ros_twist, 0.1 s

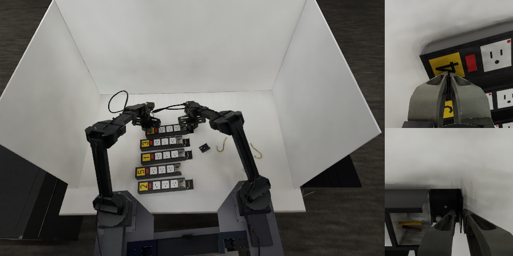R 439 -71 23, 0 0 -100, 1 -100 0, 7. L 426 171 56, -3 0 -100, -25 -97 0, 0. Camera -155 -35 1071, 49 -3 -87, -10 -99 -2

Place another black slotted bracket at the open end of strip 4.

right_twist: {linear: {x: 0.002, y: 0.005, z: -0.001}, angular: {x: 0.00, y: 0.00, z: 0.00}}
right_gripper: {position: 0.016}
left_twist: {linear: {x: 0.000, y: 0.000, z: 0.000}, angular: {x: 0.00, y: 0.00, z: 0.00}}
left_gripper: {position: 0.000}
